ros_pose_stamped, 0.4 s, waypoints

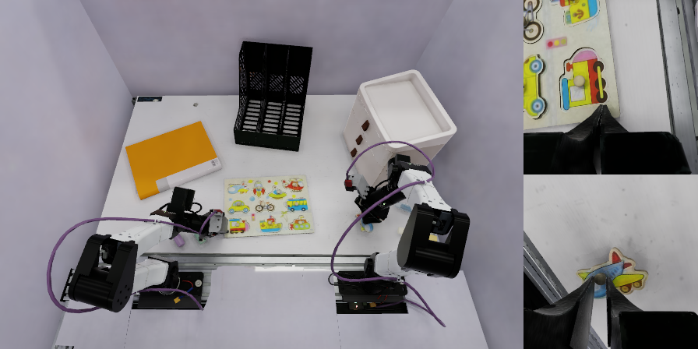R 188 -306 60, 1 45 -89, 85 -47 -23, 12. L 162 142 25, 4 -85 -52, -99 4 -14, 0. Camera -169 9 957, 51 2 -86, 0 -100 -2
right_pose: {position: {x: 0.1876, y: -0.3063, z: 0.0602}, orientation: {x: -0.850, y: -0.475, z: -0.115, w: 0.198}}
right_gripper: {position: 0.0117}
left_pose: {position: {x: 0.1622, y: 0.1419, z: 0.0249}, orientation: {x: 0.579, y: -0.653, z: 0.379, w: 0.308}}
left_gripper: {position: 0.0000}

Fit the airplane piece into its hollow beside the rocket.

right_pose: {position: {x: 0.2426, y: -0.1492, z: 0.0764}, orientation: {x: -0.949, y: -0.194, z: -0.174, w: 0.177}}
right_gripper: {position: 0.0000}
left_pose: {position: {x: 0.1594, y: 0.1496, z: 0.0155}, orientation: {x: 0.598, y: -0.653, z: 0.357, w: 0.297}}
